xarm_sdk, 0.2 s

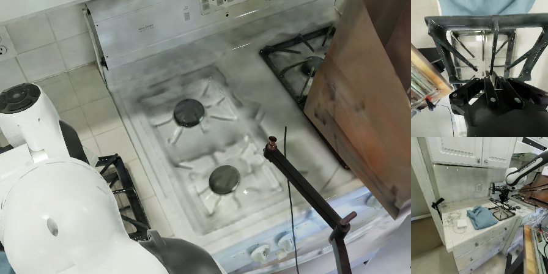R 224 433 124, 0 -1 -100, 55 83 -1, 8. Camera 19 -39 1013, 46 31 -83, 56 -83 0
arm.set_servo_cartesian([223.6, 433.3, 123.6, -179.6, 0.2, 146.6])
arm.set_gripper_position(85)

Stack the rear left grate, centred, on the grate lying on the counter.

arm.set_servo_cartesian([206.3, 423.8, 125.6, -179.8, 0.0, 146.3])
arm.set_gripper_position(0)
